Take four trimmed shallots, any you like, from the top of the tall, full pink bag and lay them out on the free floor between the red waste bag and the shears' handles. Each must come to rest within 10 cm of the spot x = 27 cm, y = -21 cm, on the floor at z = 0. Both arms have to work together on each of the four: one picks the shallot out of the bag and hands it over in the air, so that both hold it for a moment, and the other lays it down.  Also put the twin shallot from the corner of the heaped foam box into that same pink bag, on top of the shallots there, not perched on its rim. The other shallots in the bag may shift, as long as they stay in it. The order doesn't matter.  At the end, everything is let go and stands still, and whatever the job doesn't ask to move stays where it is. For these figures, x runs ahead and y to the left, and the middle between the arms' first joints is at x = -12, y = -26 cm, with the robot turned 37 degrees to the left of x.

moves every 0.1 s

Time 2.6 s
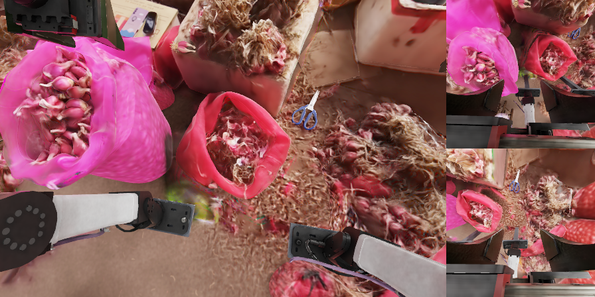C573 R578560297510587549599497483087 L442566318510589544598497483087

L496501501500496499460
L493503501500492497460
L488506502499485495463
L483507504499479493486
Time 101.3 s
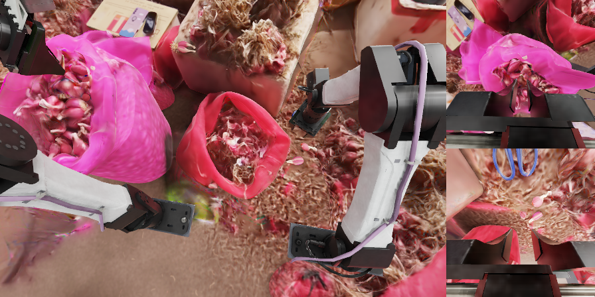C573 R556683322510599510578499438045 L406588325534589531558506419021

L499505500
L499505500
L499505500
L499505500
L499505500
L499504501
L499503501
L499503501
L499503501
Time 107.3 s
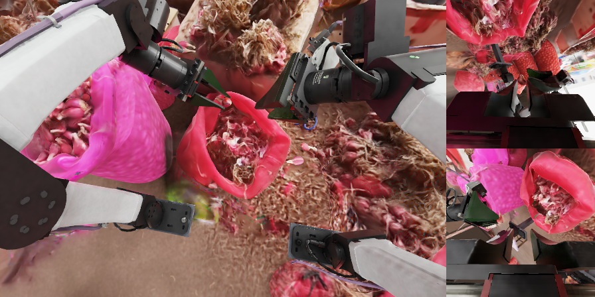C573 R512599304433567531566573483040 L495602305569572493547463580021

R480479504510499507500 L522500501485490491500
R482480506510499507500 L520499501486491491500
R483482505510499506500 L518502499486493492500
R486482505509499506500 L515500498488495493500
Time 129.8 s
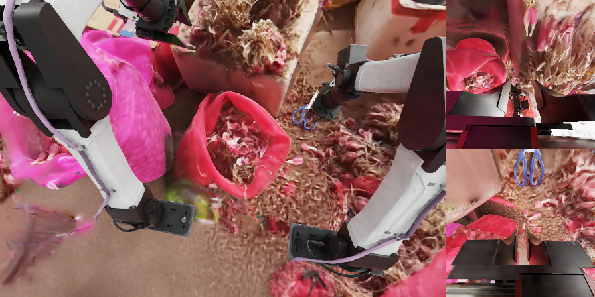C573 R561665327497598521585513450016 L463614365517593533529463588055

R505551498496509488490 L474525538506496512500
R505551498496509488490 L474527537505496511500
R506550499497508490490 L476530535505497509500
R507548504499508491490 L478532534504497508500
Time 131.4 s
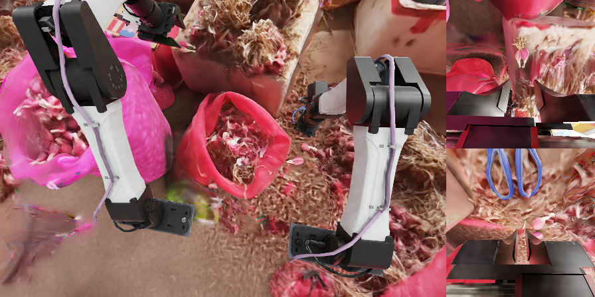C573 R562701327511598517582501443016 L453631380511593536529462588055

R502516498499502498490 L489518515502498505500
R502514498499502498490 L489516515502499505500
R502511499499502498490 L490515515502499505500
R502508499499502498490 L490514514502498505500
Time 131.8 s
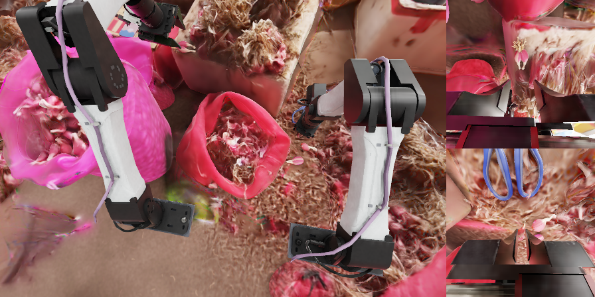C573 R562703327511598517582501443016 L453632381511593536530462588055

R502507499499502498490 L490514512502498505500
R502507498499502498490 L490514511502498505500
R502507497499502498490 L490514511502498505500
R502506496499502498490 L491512510501498505500
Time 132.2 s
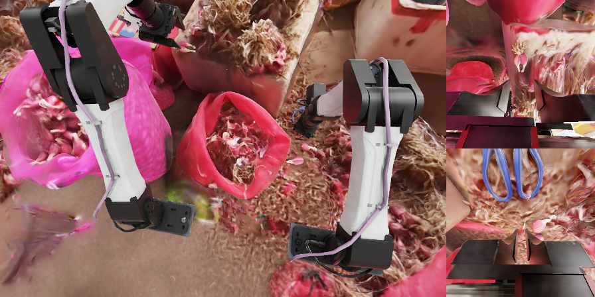C573 R562704327512598517582500442016 L452634382509593537530463588055

R501504497 L493508507501499504500
L496501505
L498497502
L499497501
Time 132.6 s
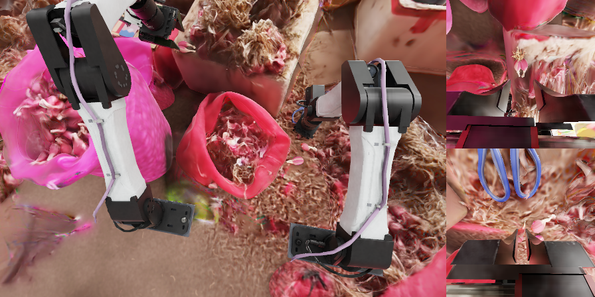C573 R562705326513598516581499441016 L450636384505593537530463588055

L500497500
L501497500
L501498500
L501498500
L501498500
L501498500
L501498500
L501498500
L501498499
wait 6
R500503500 L500505501
R500505500 L499511503
R500509500 L499519505
R500510501 L498525507
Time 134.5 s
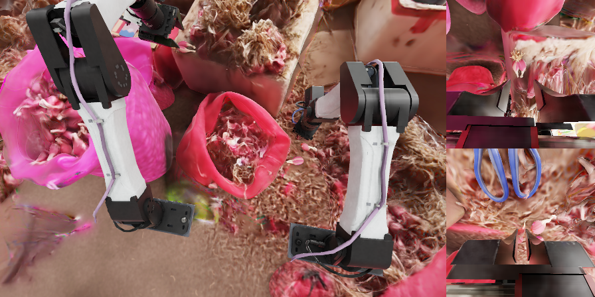C573 R562707326514598516581498441016 L450636385505592539530462587055

R500508503 L498529505
R500507504 L498533504
R500506504 L498532504
R500505504 L499528504
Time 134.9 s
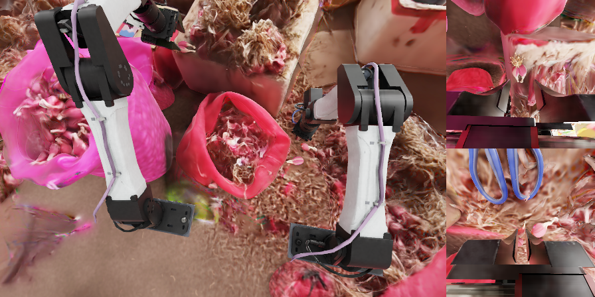C573 R562710326514598516581498441016 L450640386505592539530461587055

R500505503 L499525504
R500503503 L499520504
R500504503 L499518505
R500504503 L499519506
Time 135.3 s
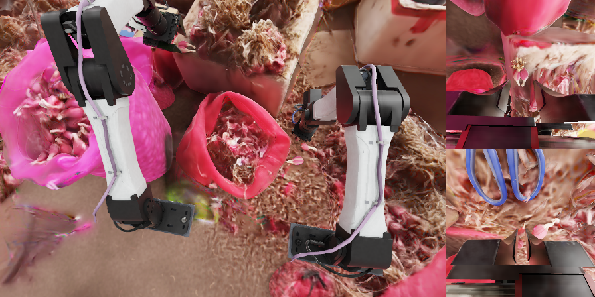C573 R562711326514598516581498441016 L450643387505592538530462587055

R500505503 L499520506
R500503502 L499519504
R500501502 L499517502
R500500502 L499514501
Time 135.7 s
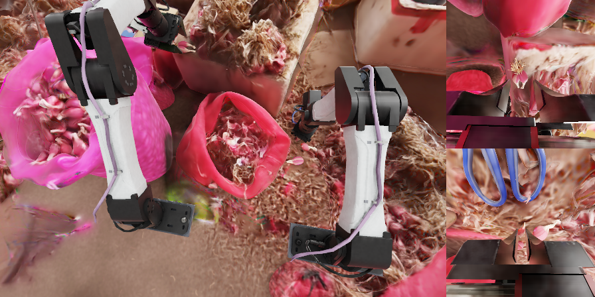C573 R562712326514598516581498441016 L450645388505592539530462587055

R500500502 L499513501
R500500502 L499512500499500500489
L500508500499500499489
L501503500500500499485
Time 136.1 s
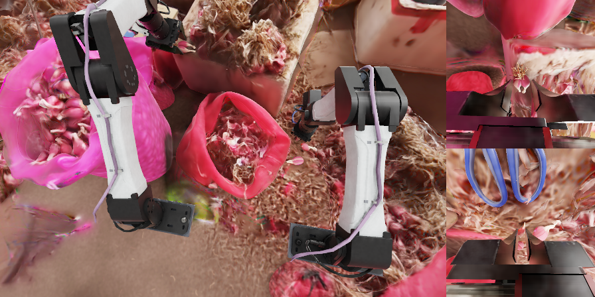C573 R562712326514598516581499441016 L449648388505593538530463588043

L501500500500500500491
L501499500500500500494
hold
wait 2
R500500500500500500520 L501500500500500500490
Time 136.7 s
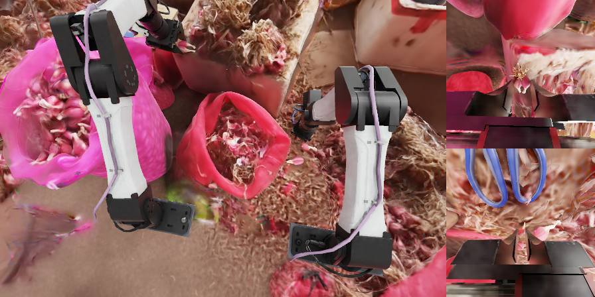C573 R562712326514598516581499441017 L449649388505593538530463588039

R500500500500500500520
R500500500500500500517
hold
hold
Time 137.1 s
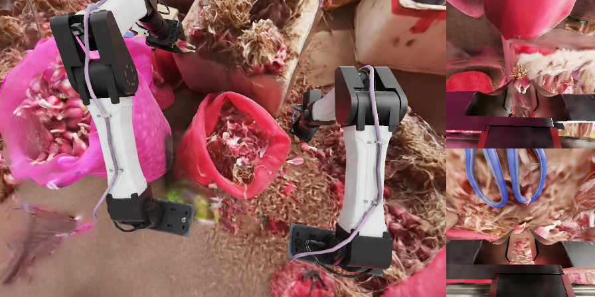C573 R562712326514598517581499441035 L449649388505593538530463588039

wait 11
R500490500 L500491496
R500481500 L500482493
R500466500 L497466486
R500450501 L494450480
R501434507 L487432472501499501490
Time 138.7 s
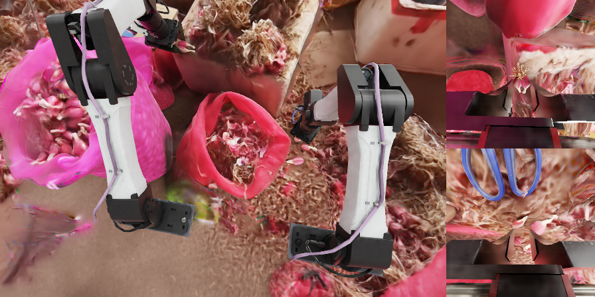C573 R562710324513598515581498441035 L449647387505593537530463588039

R501426511 L480417470503499502490
R500444507 L482434475503499502490
R500449498 L478437472
R499450490496500501500 L476444465499501502490
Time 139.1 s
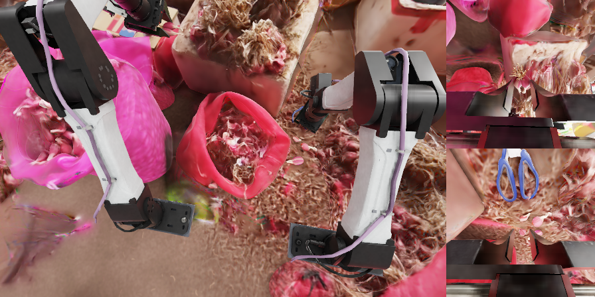C573 R563692329514597520581501441035 L444625383503590544529457586039

R499443486495500501500 L472441457497500503490
R500435493 L468430453499500503490
R500449496 L478442462
R499462492 L482450464499500502490
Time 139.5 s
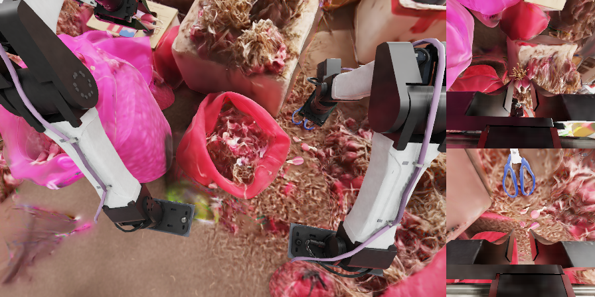C573 R563678331514597521581501441035 L434609375500590544528457586039

R499473486495500501500 L485459464498500502490
R499474485495500501500 L483459462497499501490
R499473490 L485460468
R500474495 L483453467501498502490
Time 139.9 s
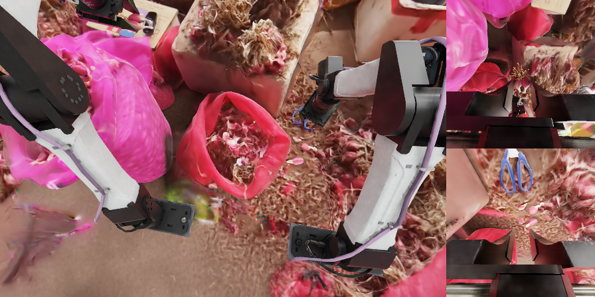C573 R563675328514598517581499441035 L430603368499591541526460588039

R500478496 L484450465501498502490
R500482495 L482448461501498502490
R500483495 L485455466
R500483496 L483459462500498501490
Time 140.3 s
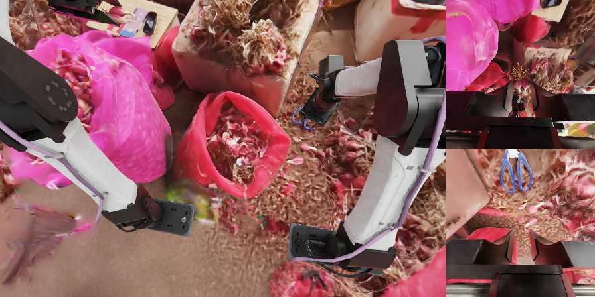C573 R563674328514598516581499441035 L424593363496590543523459588039

R500483496 L483462459498498501490
R499485497 L484466459498498501490
R499490497 L480468455498497501490
R499496497 L479472451497497501490
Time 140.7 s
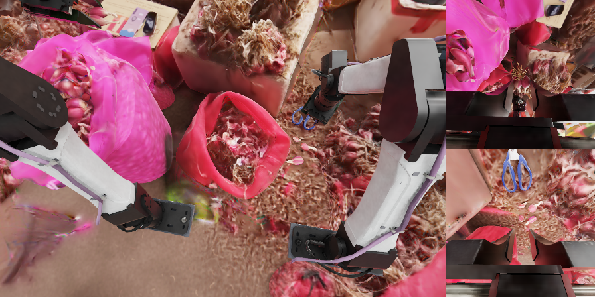C573 R562670328513598518581499441035 L417587355493591541519461590039

R499501496 L486478458497498501490
R499502498 L486485456495498500490
L486492453493498500490
L482495448492497499490
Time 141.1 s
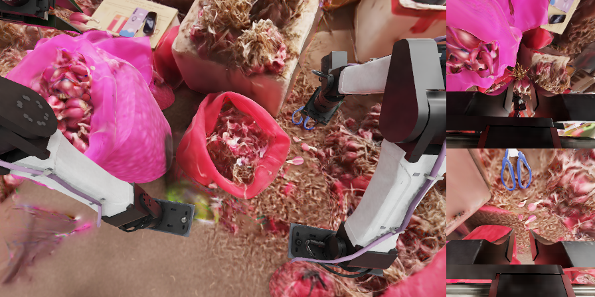C573 R562670327513598516581499441035 L410585346491592538515464592039

L477494444492496500490
L479494445493496500490
L483496446493497500490
L487505449492498499490
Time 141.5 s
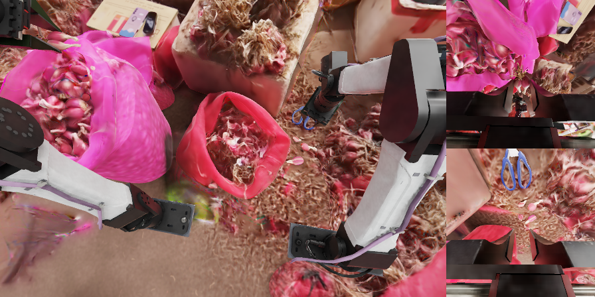C573 R562670327513598516581499441035 L400585334488594533508468594039

L489512452491498498490
L492519456491499498490
L494520462493499498490
L498513471496501499490
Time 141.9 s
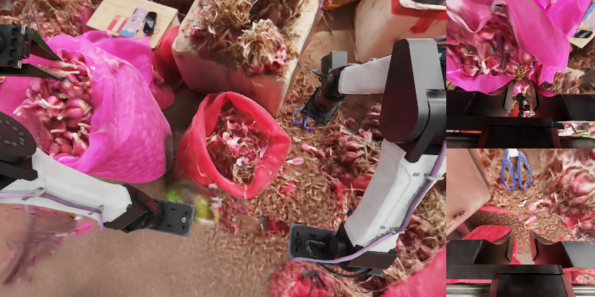C573 R562670327513598516581499441035 L396594323492597522503479598039

L498508480499501501490
L498506486
L499506486501501502490
L499505489
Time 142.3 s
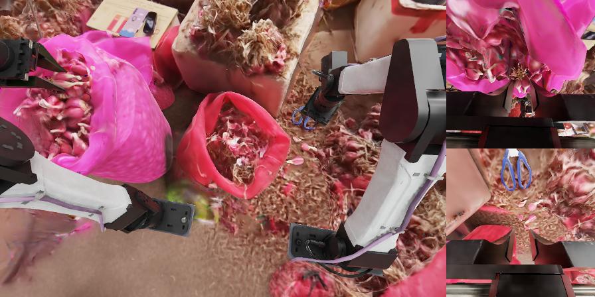C573 R562670327513598516581499441035 L395599320493598520503481598039

L500503492
L501501493
L502503493
L501506494
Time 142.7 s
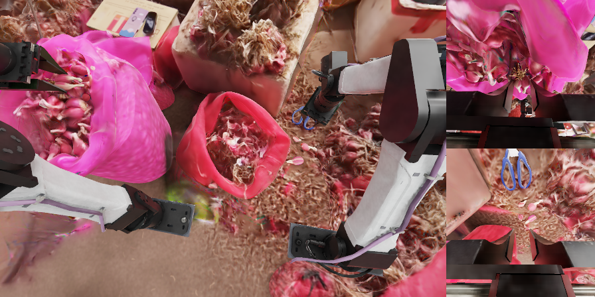C573 R562670327513598516581499441035 L395600320492597521504479598039

L501508495
L501509495
L501509495
L501509495
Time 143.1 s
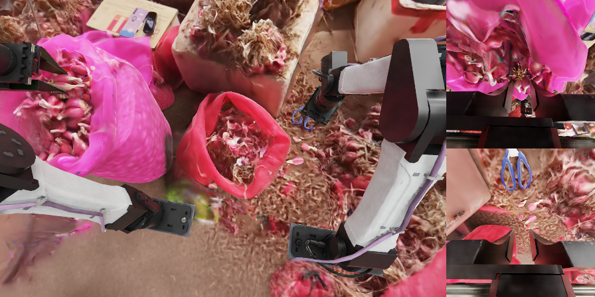C573 R562670327513598516581499441035 L395600320491597522504478597039

L501509495
L501509495
L501509495
L501509495
L501509495
L501509495
L501509495498500500514
L501509495498500500514
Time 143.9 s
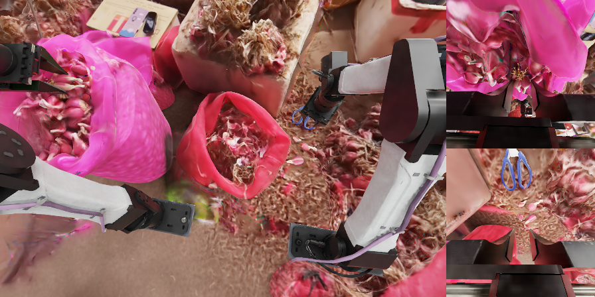C573 R562670327513598517581499441035 L394601320491597523504478597045

L501508495498500500511
L502505494
L503504492497500499500
L503504491497500499500
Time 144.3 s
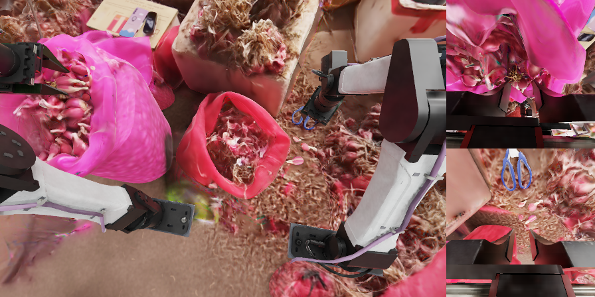C573 R562670327513598517581499441035 L394601321490596524504476597051

L504496490497500499500
L505489488496500499500
L505476488498500500500
L505462488500500501500
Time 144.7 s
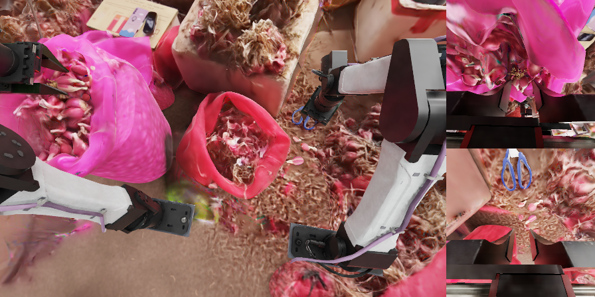C573 R562670327513598517581499441035 L394600321490596525504476597051

L503449491503500503500
L503443492506500505500
L504449491506500504500
L505455489505500504500
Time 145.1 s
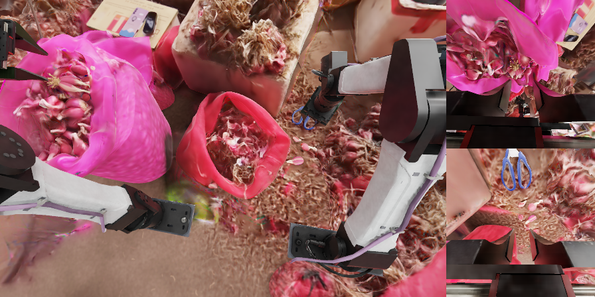C573 R562670327513598517581499441035 L392587323485594531506470595051

L506466488503500502500
L507474488
L507481488
L507483489
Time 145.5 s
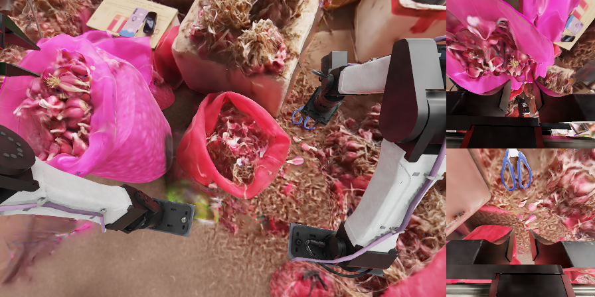C573 R562670327513598517581499441035 L392584322485594531506469595051

L506483490
L506482491
L505484492
L504488494
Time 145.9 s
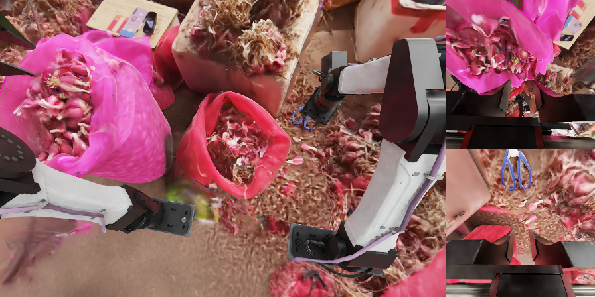C573 R562670327513598517581499441035 L393580320484593532506468595051

L503495497
hold
L499503501
L499502502
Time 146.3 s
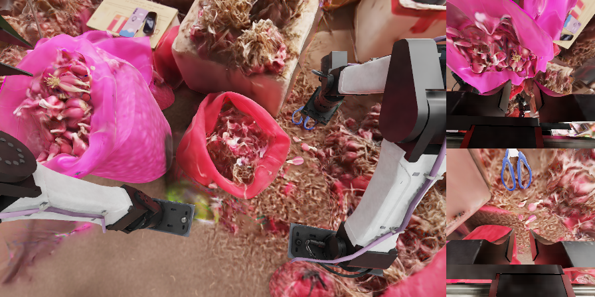C573 R562670327513598517581499441035 L394579319484593533506468595051

L499502502
L499502502
L499502502
L499502502
L499502501
L499502501
L499502501
L500502501
L500503501
L500503501
L500503500
L500503500
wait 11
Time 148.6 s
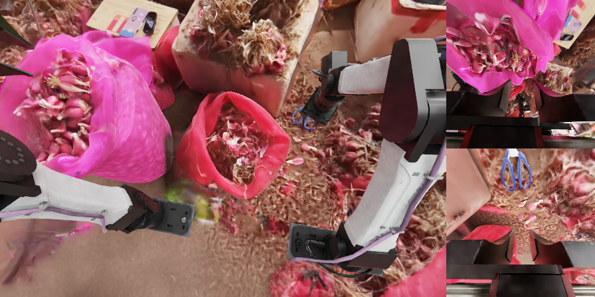C573 R562670327513598517581499441035 L394579319484593532506468595051

hold
hold
hold
hold
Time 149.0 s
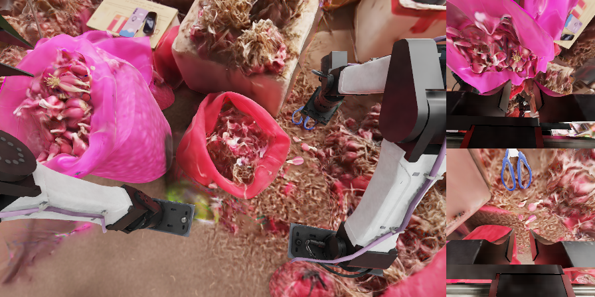C573 R562670327513598517581499441035 L394580319484593532506468595051

done
